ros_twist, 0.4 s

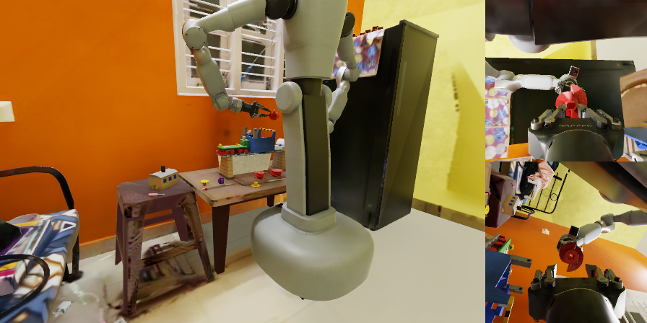R 207 -75 371, 27 94 21, -35 -11 93, 53. L 232 24 398, -28 -93 -23, 3 23 -97, 22. Camera -814 885 450, 81 -53 -25, -54 -84 1

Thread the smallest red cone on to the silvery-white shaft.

right_twist: {linear: {x: 0.003, y: 0.032, z: 0.009}, angular: {x: 0.02, y: -0.02, z: -0.01}}
right_gripper: {position: 0.053}
left_twist: {linear: {x: 0.000, y: 0.000, z: 0.000}, angular: {x: 0.00, y: 0.00, z: 0.00}}
left_gripper: {position: 0.000}
